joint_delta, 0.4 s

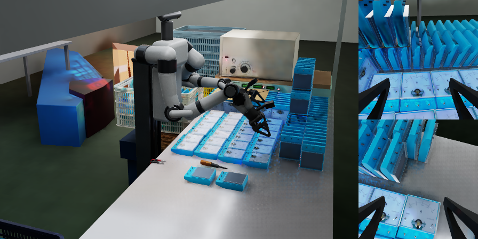R joints -2 2 -18 -120 -11 76 -13, 590 -56 156, 66 23 -72, 37 -93 5, 89. L joints 45 47 29 -149 50 26 19, 442 303 166, 93 9 -36, 9 -100 0, 89. Torso joints 702. Base. Camera 1065 -1743 835, -46 82 -34, 87 48 0

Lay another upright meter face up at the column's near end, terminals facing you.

R477330527638477509572501 B500500500
